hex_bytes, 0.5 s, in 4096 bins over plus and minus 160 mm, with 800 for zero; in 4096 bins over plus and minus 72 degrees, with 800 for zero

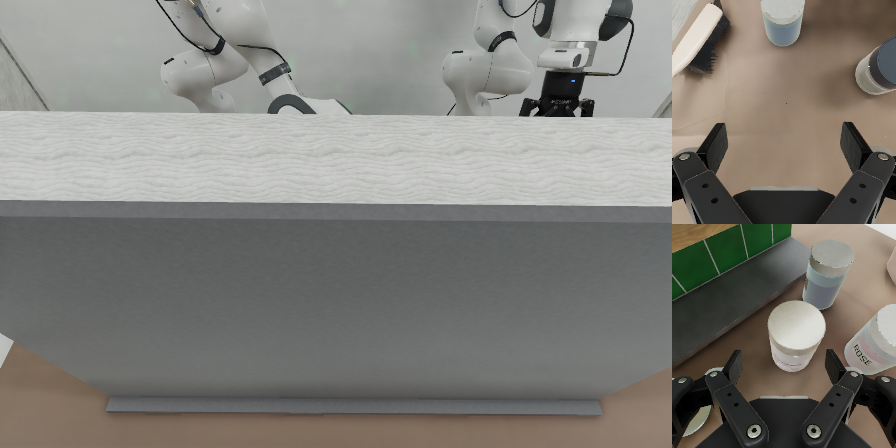R -153 745 506, -53 64 -55, -73 -2 68, 87. L 483 606 680, 0 88 -47, -100 0 1, 88. Camera 879, 1 80 60, 100 -1 0

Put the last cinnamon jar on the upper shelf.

7FF80A8028008087FB000800800800800800800000
